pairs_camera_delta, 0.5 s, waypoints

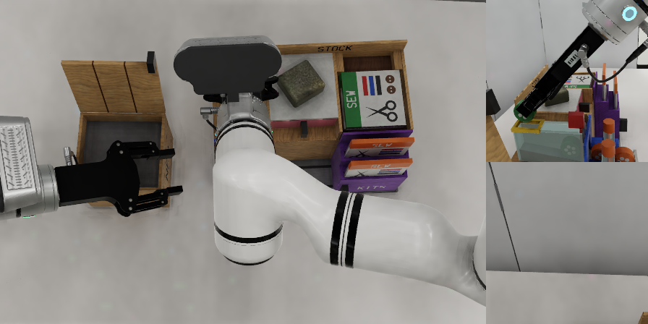R -4 -115 809, -3 -48 87, 100 -4 1, 14. L -96 13 796, 90 -12 42, 22 95 -21, 41. Camera 905, 0 -28 -96

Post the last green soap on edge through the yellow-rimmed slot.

R: position x=-1 y=+4 z=+7 rotation rx=-0.2 ry=-0.1 rz=+0.0 grip=-14 | L: position x=+0 y=+0 z=-1 rotation rx=+0.1 ry=+0.0 rz=+0.0 grip=+1
